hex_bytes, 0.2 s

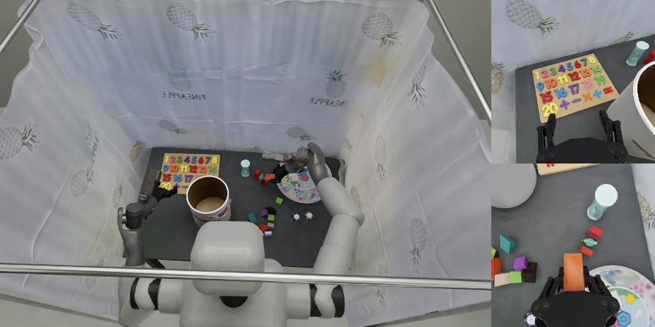R 125 1232 691, -48 87 11, 20 -2 98, 29. L -339 1155 605, 23 58 78, 96 1 -29, 72. Camera 1366, 0 85 53, 100 0 0

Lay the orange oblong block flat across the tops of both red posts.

87D8CF8B872C93B90ACD2800800800800800800000
